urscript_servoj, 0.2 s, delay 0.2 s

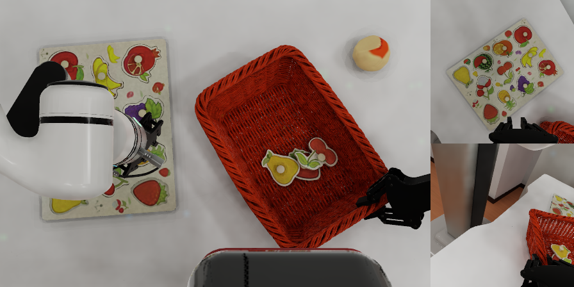R joints 15 76 -125 -72 -65 -73 40, 174 -174 80, -19 72 -67, 81 51 31, 14. L joints -59 -76 -36 -118 -64 81 30, 253 151 126, 7 -4 -100, 83 -55 8, 20. Camera 139 39 851, 17 2 -99, 1 -100 -2
servoj([0.2648, 1.3211, -2.1878, -1.2625, -1.1294, -1.2769, 0.7028]) # right
rq_move(198) # right
servoj([-1.0370, -1.3323, -0.6257, -2.0629, -1.1172, 1.4087, 0.5282]) # left
rq_move(174) # left

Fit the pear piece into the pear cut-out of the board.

rq_move(213) # right
servoj([-1.1790, -1.5512, -0.7034, -1.9698, -1.1370, 1.5492, 0.2329]) # left
rq_move(172) # left
